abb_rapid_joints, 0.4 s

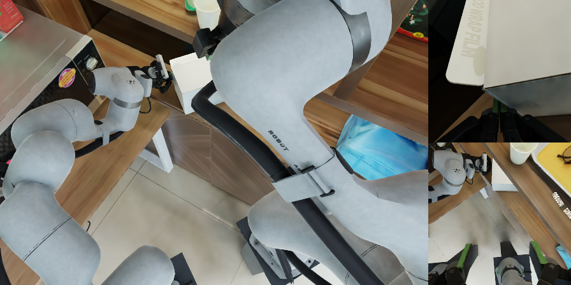R joints 2 -58 5 -124 0 91 10, 282 -175 603, 43 -3 -90, -4 -100 2, 74. L joints 21 68 -54 -94 -20 162 127, 678 -175 65, 14 -82 -56, -92 9 -37, 0. Camera -64 38 1037, 38 -20 -90, -47 -88 0
T_ROB_R: MoveAbsJ [1.5,-57.8,5.4,-123.7,0.3,91.0,9.9], vmax, fine, tool0;
T_ROB_R: g_MoveTo 74.5;
T_ROB_L: MoveAbsJ [20.5,67.7,-54.5,-93.9,-20.1,162.1,126.8], vmax, fine, tool0;
T_ROB_L: g_MoveTo 0.0;

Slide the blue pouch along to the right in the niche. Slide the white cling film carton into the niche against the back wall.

T_ROB_R: g_MoveTo 75.0;
T_ROB_L: MoveAbsJ [20.1,68.0,-54.4,-93.9,-20.1,163.6,126.9], vmax, fine, tool0;
